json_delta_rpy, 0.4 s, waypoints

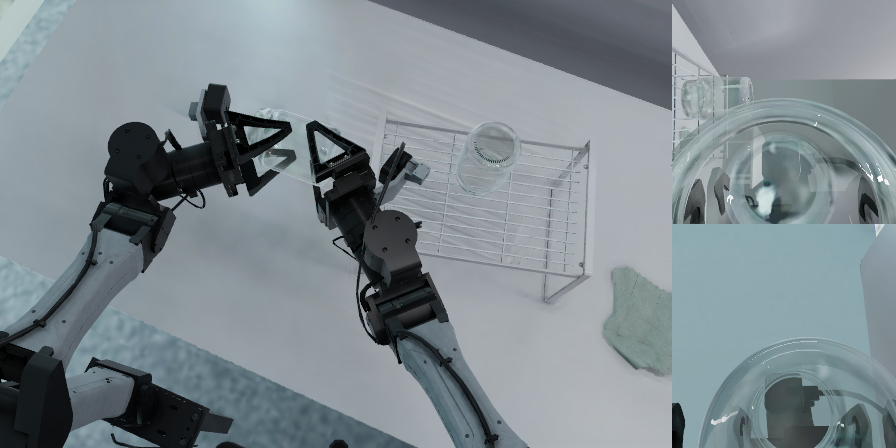R 387 128 325, 62 78 -1, -1 0 -100, 97. L 382 176 315, 64 -77 0, 1 1 100, 75. Camera 64 -31 1069, 30 13 -94, 38 -92 0

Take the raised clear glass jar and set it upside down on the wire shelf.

{"right": {"position": {"x": 1.7, "y": 10.2, "z": -10.3}, "rotation": {"roll": -1.2, "pitch": 1.2, "yaw": 0.5}, "grip": 0.59}, "left": {"position": {"x": -1.2, "y": -1.5, "z": -0.1}, "rotation": {"roll": -0.1, "pitch": 0.1, "yaw": -0.5}, "grip": 0.55}}
